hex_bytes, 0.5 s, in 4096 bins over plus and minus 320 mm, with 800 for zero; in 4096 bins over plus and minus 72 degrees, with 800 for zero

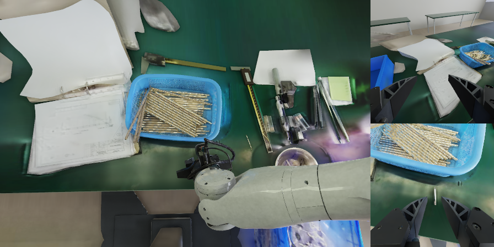R 47 728 79, -9 90 42, 98 1 20, 32. L -492 541 112, 29 57 77, 93 4 -38, 80. Camera 769, 0 96 26, 100 0 0

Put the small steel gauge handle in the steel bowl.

7F78018487F67FB7FBAA7800800800800800800000
